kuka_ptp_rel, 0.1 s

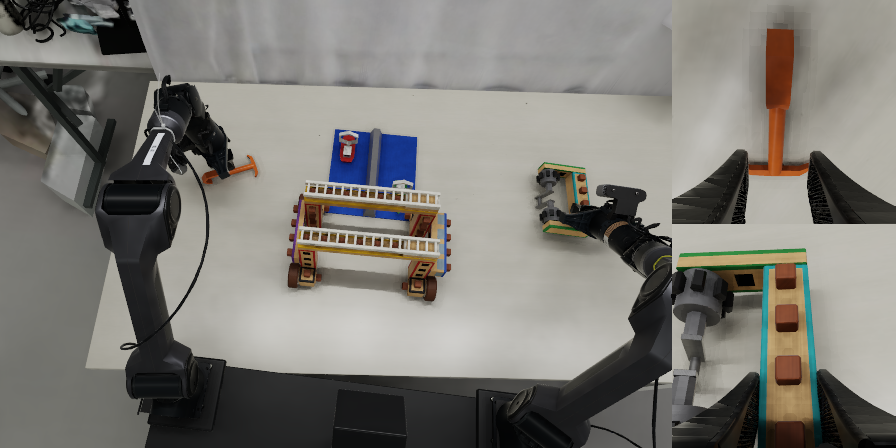R joints -32 120 -60 -84 -26 62, 441 -465 55, 71 6 -70, 1 -100 -8, 31. L joints 7 131 -102 -11 63 -107, 467 319 66, 9 -16 -98, 88 48 0, 34. Camera -38 35 950, 39 3 -92, 11 -99 2

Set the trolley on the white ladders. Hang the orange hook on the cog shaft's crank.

R: GRIP(0.0)
L: PTP_REL {A1 -0.17, A2 0.83, A3 0.55, A4 -0.14, A5 -1.39, A6 0.14}
L: GRIP(34.6)
